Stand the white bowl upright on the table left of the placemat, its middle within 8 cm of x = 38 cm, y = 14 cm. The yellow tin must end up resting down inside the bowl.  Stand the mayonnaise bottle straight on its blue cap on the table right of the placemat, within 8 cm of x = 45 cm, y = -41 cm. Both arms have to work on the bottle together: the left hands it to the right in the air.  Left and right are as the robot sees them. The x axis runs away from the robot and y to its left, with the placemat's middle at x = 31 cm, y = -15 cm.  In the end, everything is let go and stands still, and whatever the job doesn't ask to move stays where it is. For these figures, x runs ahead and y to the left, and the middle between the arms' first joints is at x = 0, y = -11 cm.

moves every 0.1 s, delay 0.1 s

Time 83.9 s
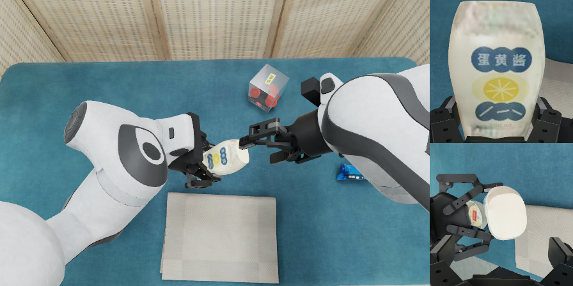C568 R521646302434575500574566492085e573550193 L503670303564576506512498401058e440551210

R495503501505488505500 L502496493502503493490
R497504501503490505500 L500496495502502493490
R499503502501496502500 L499498497501500497490
L499498500
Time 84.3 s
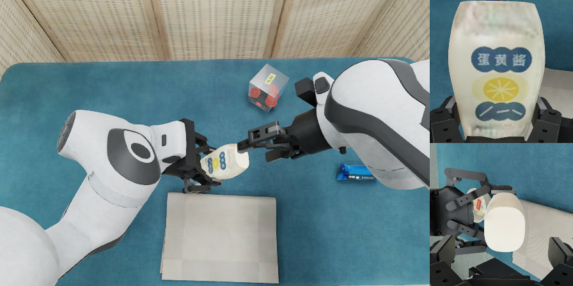C568 R520647302430571494571571505085e571550198 L504669301570571506508500400058e440551209

hold
hold
hold
hold
hold
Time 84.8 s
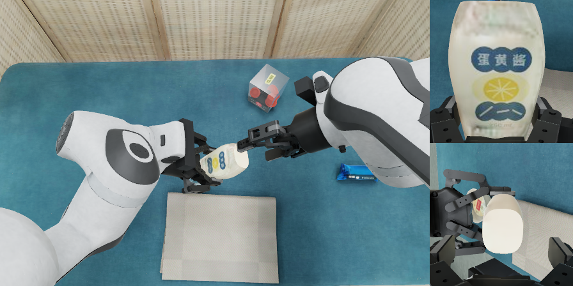C568 R520647303430571494571571506085e570549199 L504669301571571506509500400058e440551209

hold
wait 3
R494506500
R489511500
R484517501500499500481
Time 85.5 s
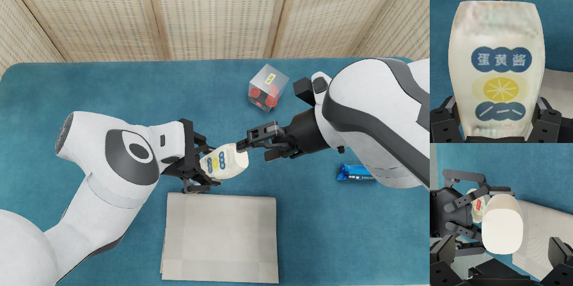C568 R519648302430571494571571505085e570549199 L504669301571571506509500400058e440551209

R485517502500499500481
R487514502500500500484
R490510501501500501494
R492508500
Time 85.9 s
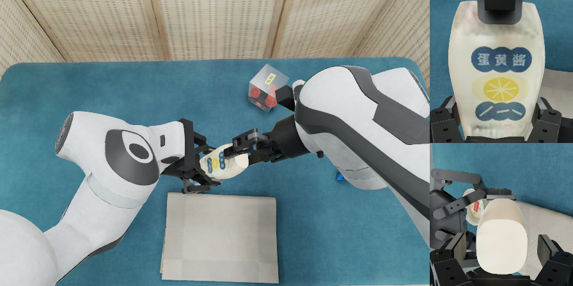C568 R513654302430571494571570506066e565549203 L504669301571571506509500400058e440551209

R494508501
R494507502
R494506501
R495505501
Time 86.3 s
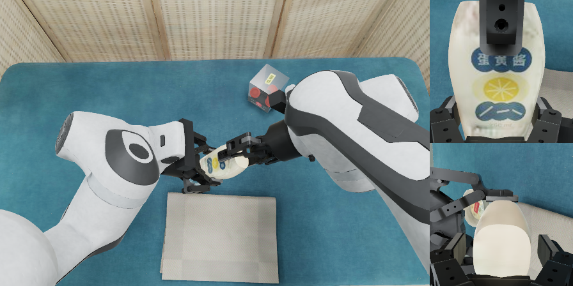C568 R510657302429571494570571506066e564549204 L504669301571571506509500400058e440551209

R496505501500500500460
R496505501500500500460
R497504502500500500460
R499502502500500500460
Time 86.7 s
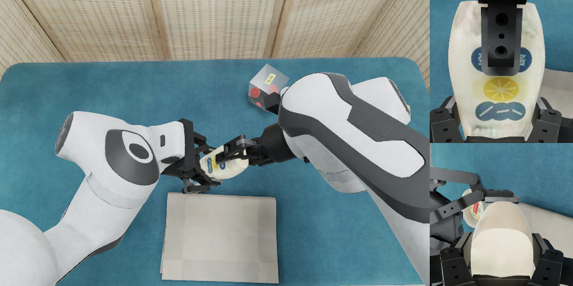C568 R509659302430571494570571506049e562550205 L504669301570571507509500400058e440551209

R500501501500500500460
R500501501500500500460
R500501501500500500460
R500501501500500500460
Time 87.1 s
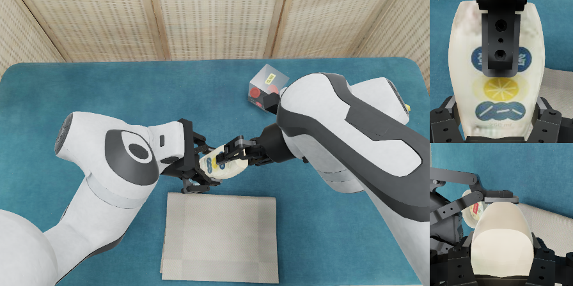C568 R508659302430571494570571506043e562550206 L503669301570571507509500400058e440551209

hold
hold
L501499499500501500527
L501499499500501500527
L495493499500501500527
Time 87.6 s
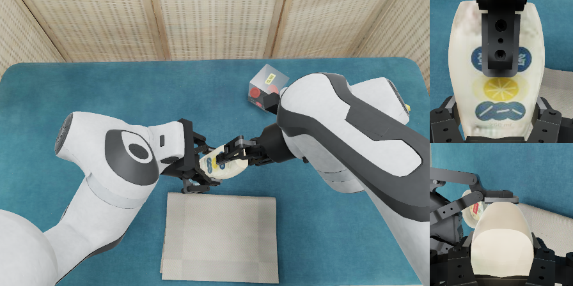C568 R508659302430571494571571506043e562550206 L504668301571570506509500400061e440550208

L485489499500499501520
R510500501501500499490 L474483499499499501512
R522504501501500496490 L470479497
R522505499500500496490 L478485498
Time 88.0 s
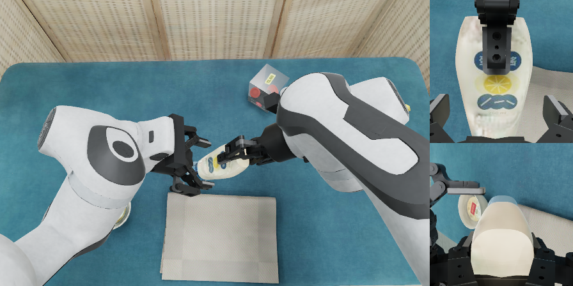C568 R511660303431572494572569507043e561550206 L499662301571570506509500400085e440549203

R523505498500500496490 L485492498
R527507499500500495490 L489497498
R537509500500500494490 L485494500
R537508499500500494490 L488496500
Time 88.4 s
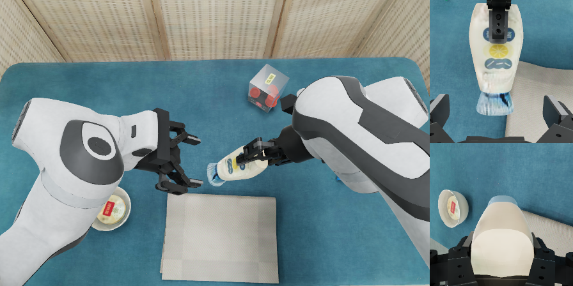C568 R520663303436576495576565507043e563550206 L495657300571570506508500400085e439549198

R534509499500500493490 L494501499
R534509500500500493490 L498505499
R535510499500500493490 L497504501
R536509500500499493490 L497504501
